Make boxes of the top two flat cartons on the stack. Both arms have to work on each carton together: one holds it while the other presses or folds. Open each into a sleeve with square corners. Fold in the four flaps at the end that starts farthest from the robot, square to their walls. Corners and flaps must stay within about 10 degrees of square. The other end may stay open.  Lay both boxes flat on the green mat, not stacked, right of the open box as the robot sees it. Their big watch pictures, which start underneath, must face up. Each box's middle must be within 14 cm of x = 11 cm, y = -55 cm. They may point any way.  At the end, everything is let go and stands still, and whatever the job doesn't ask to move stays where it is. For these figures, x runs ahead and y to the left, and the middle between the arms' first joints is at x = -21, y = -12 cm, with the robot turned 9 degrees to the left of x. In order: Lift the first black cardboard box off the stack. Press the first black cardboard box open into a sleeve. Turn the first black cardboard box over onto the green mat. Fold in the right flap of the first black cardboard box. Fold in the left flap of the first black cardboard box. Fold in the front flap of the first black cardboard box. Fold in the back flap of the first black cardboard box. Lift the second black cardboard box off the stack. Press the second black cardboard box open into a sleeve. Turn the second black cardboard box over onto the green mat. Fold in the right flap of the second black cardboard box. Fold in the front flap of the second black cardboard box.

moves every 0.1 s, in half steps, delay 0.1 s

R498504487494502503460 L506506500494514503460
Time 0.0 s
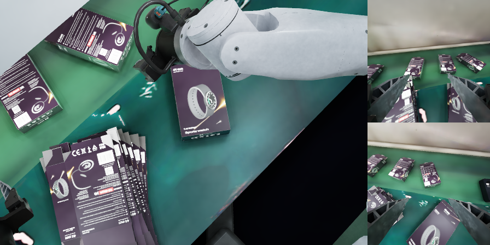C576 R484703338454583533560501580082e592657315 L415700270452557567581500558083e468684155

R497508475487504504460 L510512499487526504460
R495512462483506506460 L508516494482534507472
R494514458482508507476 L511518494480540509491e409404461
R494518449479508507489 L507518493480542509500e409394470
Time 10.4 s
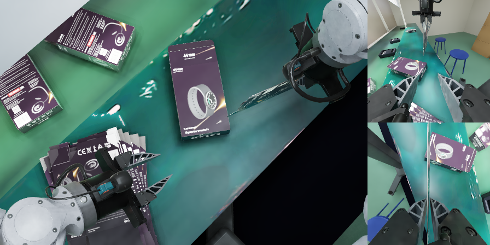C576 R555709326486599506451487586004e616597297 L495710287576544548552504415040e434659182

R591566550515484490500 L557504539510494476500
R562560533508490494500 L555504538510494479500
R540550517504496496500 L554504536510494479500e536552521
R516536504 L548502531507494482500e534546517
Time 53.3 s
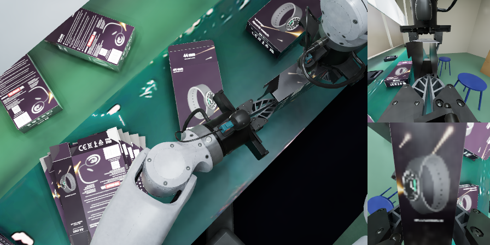C576 R562712331500600500442500581041e618605300 L544712315580520556558500418000e456680211

L445442474
L455412478
L479394490
L497396500e484488496
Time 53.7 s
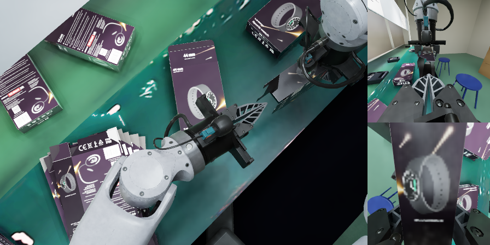C576 R562712331500600500442500581041e618605300 L536698311580521557558499419000e450677206

L520440514e509502514
L533484524
L523524514
L507542501
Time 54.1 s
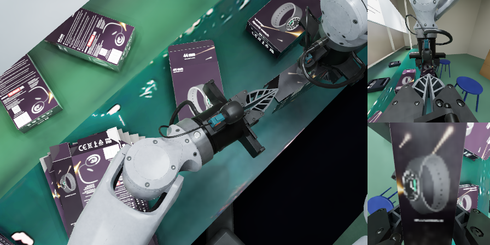C576 R562712331500600500442500581041e618605300 L541692314580520557558501419000e451677209

L507544504
L520536511
L524520513
L523512514
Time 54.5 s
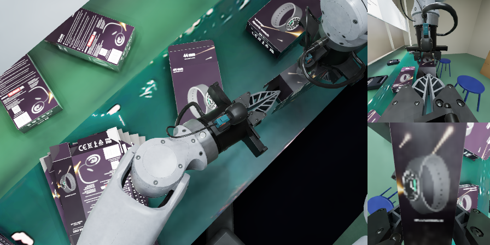C576 R562712331500600500442500581041e618605300 L543699316580520557558500419000e454679210

L513504510
L506500503
L474506489
L447514476
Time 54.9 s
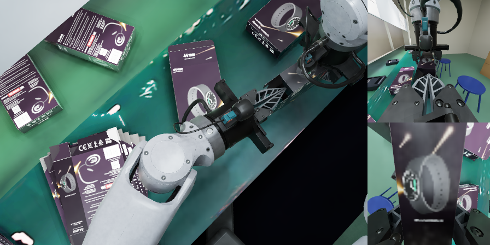C576 R562712331500600500442500581041e618605300 L544700316580520557558500418000e455679211

L448514482
L452516509
L451520530
L454518533
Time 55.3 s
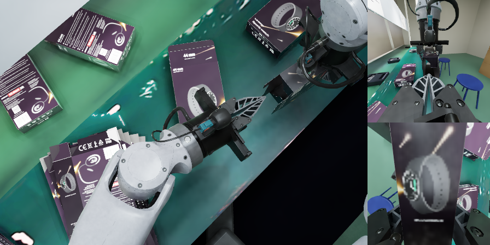C576 R562712331500600500442500581041e618605300 L534705316580520556558500418000e453678209

L500510534
L540504539
L542500508
L524498476
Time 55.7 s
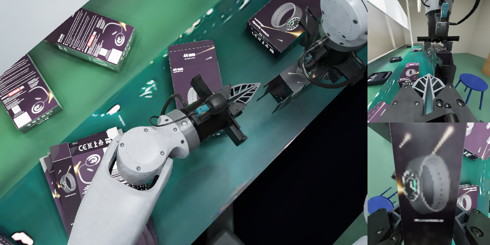C576 R562712331500600500442500581041e618605300 L537706321580520557558500419000e456679213

L522502469
L532502479e513516484
L532502493e517514497
L527496504
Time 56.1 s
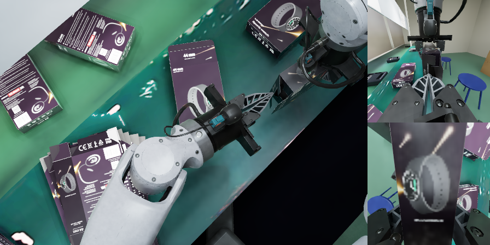C576 R562712331500600500442500581041e618605300 L543707317580520557558500418000e457680211

L513496507
L506500500
L476502482
L452502464
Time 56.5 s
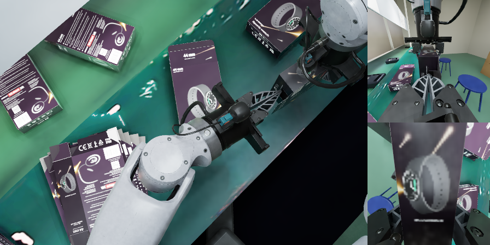C576 R562712331500600500442500581041e618605300 L543706316580520557558500418000e457681210

L457502472
L490498462
L514496440
L512502450
